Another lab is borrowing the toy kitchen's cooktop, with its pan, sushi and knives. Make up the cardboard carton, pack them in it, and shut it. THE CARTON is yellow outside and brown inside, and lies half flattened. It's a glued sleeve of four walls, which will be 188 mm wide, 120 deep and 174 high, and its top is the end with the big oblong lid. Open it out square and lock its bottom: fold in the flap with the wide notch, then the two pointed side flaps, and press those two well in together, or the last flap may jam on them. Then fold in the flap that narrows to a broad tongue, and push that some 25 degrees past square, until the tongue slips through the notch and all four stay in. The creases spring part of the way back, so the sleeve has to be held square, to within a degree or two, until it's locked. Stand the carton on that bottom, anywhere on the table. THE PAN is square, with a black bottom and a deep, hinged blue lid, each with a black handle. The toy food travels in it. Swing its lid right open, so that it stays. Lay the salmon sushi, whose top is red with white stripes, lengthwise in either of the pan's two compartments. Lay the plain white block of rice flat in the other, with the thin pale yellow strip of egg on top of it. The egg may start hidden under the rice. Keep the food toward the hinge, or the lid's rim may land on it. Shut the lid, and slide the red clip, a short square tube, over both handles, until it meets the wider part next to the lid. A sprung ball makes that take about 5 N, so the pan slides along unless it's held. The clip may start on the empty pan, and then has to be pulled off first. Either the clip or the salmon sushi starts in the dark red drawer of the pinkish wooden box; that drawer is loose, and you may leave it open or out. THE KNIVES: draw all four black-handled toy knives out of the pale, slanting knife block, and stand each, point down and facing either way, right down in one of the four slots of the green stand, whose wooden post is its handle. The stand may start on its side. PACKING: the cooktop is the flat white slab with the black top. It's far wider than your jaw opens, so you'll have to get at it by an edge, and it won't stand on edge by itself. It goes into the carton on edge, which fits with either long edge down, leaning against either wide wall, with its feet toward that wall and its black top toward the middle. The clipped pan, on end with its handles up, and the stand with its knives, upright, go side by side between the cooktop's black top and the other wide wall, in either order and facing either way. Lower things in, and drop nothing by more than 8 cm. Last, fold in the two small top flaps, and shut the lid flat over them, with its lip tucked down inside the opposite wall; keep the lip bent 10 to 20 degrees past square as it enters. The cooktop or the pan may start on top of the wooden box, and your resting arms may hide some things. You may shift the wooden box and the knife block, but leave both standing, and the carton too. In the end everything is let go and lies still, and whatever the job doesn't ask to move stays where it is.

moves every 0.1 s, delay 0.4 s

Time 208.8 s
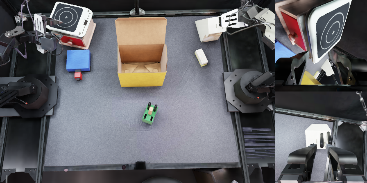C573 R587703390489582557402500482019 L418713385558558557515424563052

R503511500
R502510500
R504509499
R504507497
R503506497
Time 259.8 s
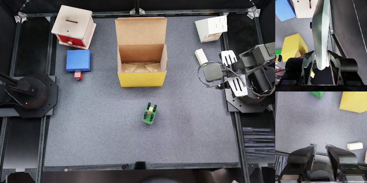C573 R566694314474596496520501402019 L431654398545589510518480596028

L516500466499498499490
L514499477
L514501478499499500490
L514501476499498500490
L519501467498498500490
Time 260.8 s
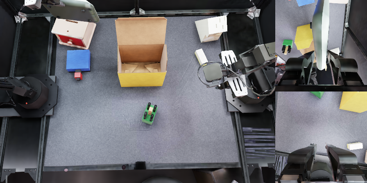C573 R566694314474596496520501402019 L442652370544590506514486598028

L522501482
L525502482499497499490
L533501475498499499490
L525502484
L529502487499499500490
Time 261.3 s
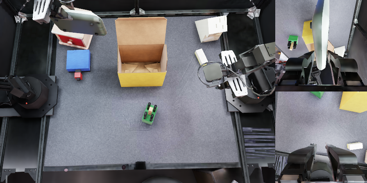C573 R566694314474596496520501402019 L449652358543590504512489599028

L534499488500497499490
L541499482499498499490
L532499488
L532500490500499499490
L536499490499497498490
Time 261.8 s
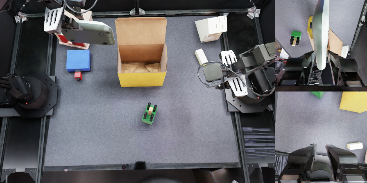C573 R566694314474596496520501402019 L458652349542591502509493599028

L543500484498498499490
L533498488
L533499489500499498490
L536499488499498498490
L543500484499498499490
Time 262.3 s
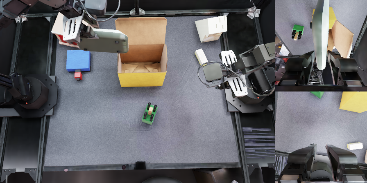C573 R566694314474596496520501402019 L471653341541591500507497600028

L533499487
L532499488499499498490
L535500487499498498490
L541501483498498498490
L530500487
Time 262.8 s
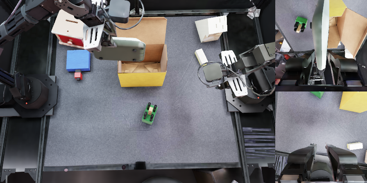C573 R566694314474596496520501402019 L485653334541591498505500600028

L528507498499498498490
L528512508498497497490
L524512509498497497490
L515505519499497497490
L509500524500498498490
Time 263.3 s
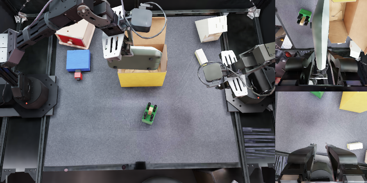C573 R566694314474596496520501402019 L497654328540591495504504600028

L507499527
L506497524501499497490
L505497519500500497490
L506496516501500497490
L506497514
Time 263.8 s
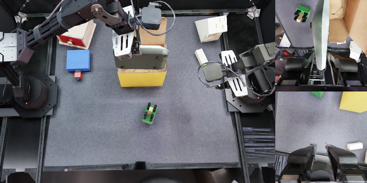C573 R566694314474596496520501402019 L502658332540591494501507600028

L505498514
L505497514
L505497514
L505498512
L505497509
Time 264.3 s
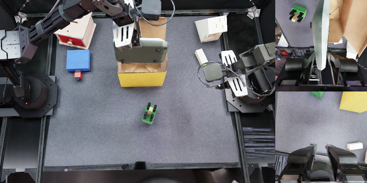C573 R566694314474596496520501402019 L502658338540591493501507600028

L505496506
L505497505
L504497506
L505496506
L504498505
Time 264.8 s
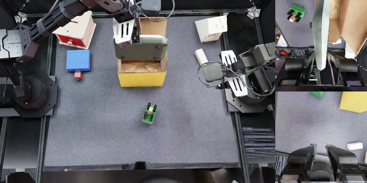C573 R566694314474596496520501402019 L502658341540591493501507600028

L503498503
L502499502
hold
hold
hold
hold
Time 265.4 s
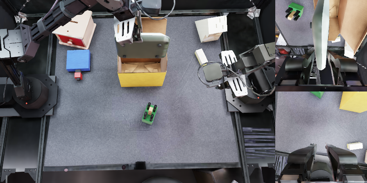C573 R566694314474596496520501402019 L503657342542590494501506600028

L499507501498500500490
L497513501496500500490
L495517502496499500490
L493515500497499500490
L494512499
L495514498
L494514499
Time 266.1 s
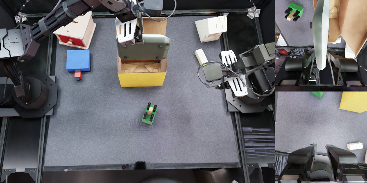C573 R566694314474596496520501402019 L504662343542591492500508600028

L495513498
L495513498
L495513498
L496514499
L495513498
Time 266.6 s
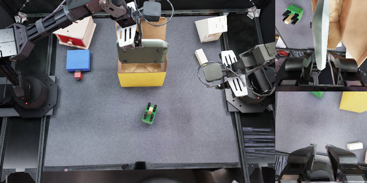C573 R566694314474596496520501402019 L503670343541591491500510599028

L495519499
L496523499
L496525499
L496526498
L496525499501500498490
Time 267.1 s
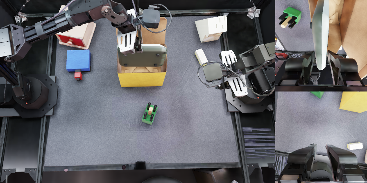C573 R566694314474596496520501402019 L503679343541591491500510599028

L496527499
L496526498
L496526498
L496526498
L496526498
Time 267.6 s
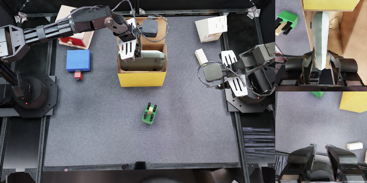C573 R566694314474596496520501402019 L503692344542591492500509600028

L496517499
L496514498501500500490
L497512497
L497513497
L497514496501501501490
